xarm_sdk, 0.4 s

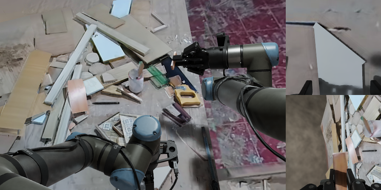R 649 -123 271, 25 92 -31, -8 -30 -95, 21. L 325 -16 34, 0 -4 -100, -99 -11 0, 87. Camera -113 3 990, 64 -1 -77, -1 -100 0
right.set_servo_cartesian([649.0, -122.8, 270.6, -108.2, 0.2, -15.1])
right.set_gripper_position(201)
left.set_servo_cartesian([324.6, -16.1, 34.5, -180.0, -2.0, -83.9])
left.set_gripper_position(843)

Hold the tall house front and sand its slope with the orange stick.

right.set_gripper_position(0)
left.set_servo_cartesian([325.1, -16.3, 58.7, -179.9, -2.1, -84.0])
left.set_gripper_position(846)
